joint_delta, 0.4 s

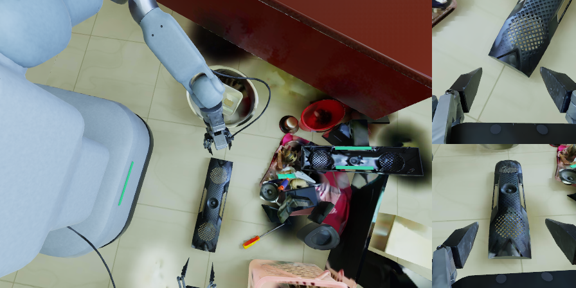R joints -47 38 -11 72 19 19 -68, 362 -199 193, -3 80 -60, 100 5 2, 83. L joints 62 -31 10 -102 -21 29 27, 343 203 147, 25 -43 -87, -86 -51 0, 70. Camera 357 65 1002, -5 19 -98, 97 23 0

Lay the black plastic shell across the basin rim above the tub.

R500500500500500500500499 L311362649538659537654515
